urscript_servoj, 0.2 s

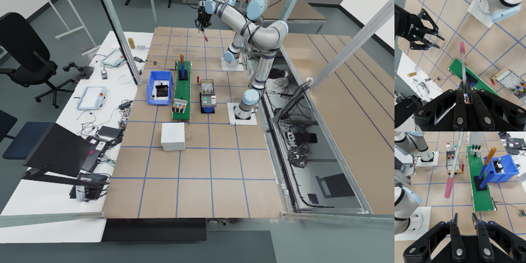R joints 56 -105 103 -73 -66 -125, 395 -345 352, 1 47 -88, 100 -3 0, 40. L joints -133 -101 -68 -83 94 97, 400 -149 463, 27 -16 -95, -61 74 -30, 11. Camera 461 1142 1032, -4 -49 -87, -100 0 5
servoj([0.9819, -1.8314, 1.8000, -1.2734, -1.1589, -2.1791]) # right
rq_move(139) # right
servoj([-2.3145, -1.7620, -1.1847, -1.4404, 1.6428, 1.6919]) # left
rq_move(225) # left

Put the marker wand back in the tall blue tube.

rq_move(140) # right
servoj([-2.3115, -1.7740, -1.1832, -1.4157, 1.6709, 1.7435]) # left
rq_move(255) # left
